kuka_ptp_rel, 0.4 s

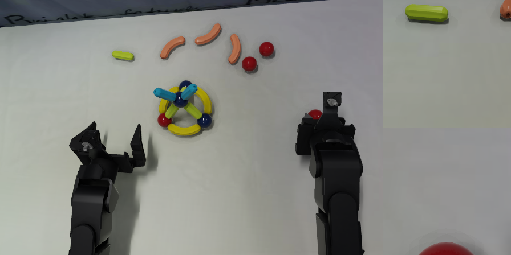R joints -11 5 7 -94 -6 -4 59, 494 -185 33, 70 5 -71, 7 -100 0, 34. L joints -5 -5 2 106 5 0 -33, 434 240 65, 93 2 -38, 2 -100 -1, 99. Camera 288 -26 752, 23 14 -96, 10 -99 -12

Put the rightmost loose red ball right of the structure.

R: PTP_REL {A1 1.11, A2 -0.16, A3 0.08, A4 0.26, A5 0.62, A6 -0.60, A7 -1.44}
R: GRIP(20.4)
